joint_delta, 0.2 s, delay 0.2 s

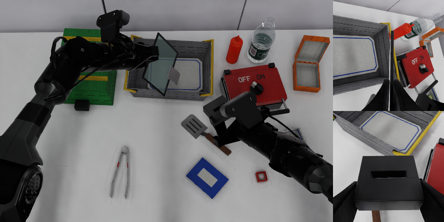R joints 24 94 -44 -58 -7 51, 374 -116 141, 66 42 -62, 54 -84 0, 60. L joints -16 114 -96 -48 43 14, 487 55 227, 44 -64 -63, -23 -76 61, 3. Camera 17 24 924, 43 0 -90, 0 -100 0

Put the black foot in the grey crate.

R481487518453514546489 L513629437250469596497
